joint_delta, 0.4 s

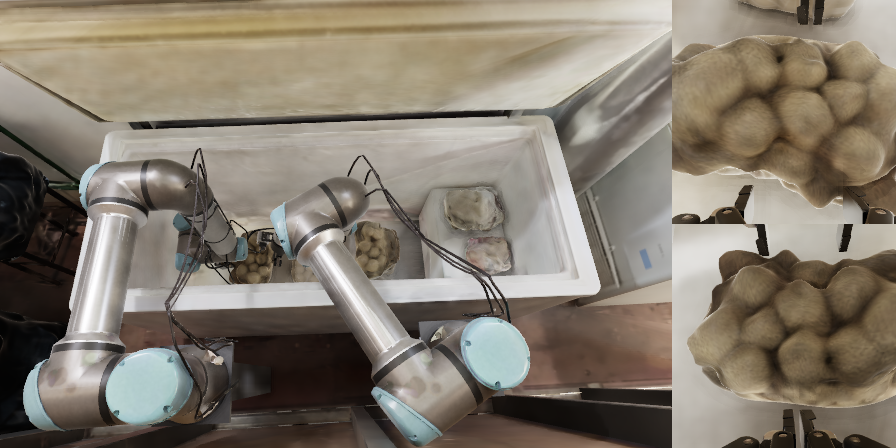R joints 119 9 70 -170 -69 123, 425 184 89, -15 32 -93, 98 -8 -18, 7. L joints 92 6 89 -176 -105 -87, 448 347 84, -15 -25 -96, -99 7 14, 68. Camera -16 -27 1529, 36 -2 -93, -9 -100 -1

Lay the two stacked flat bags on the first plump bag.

R488465557487488488499 L479471541478498483500
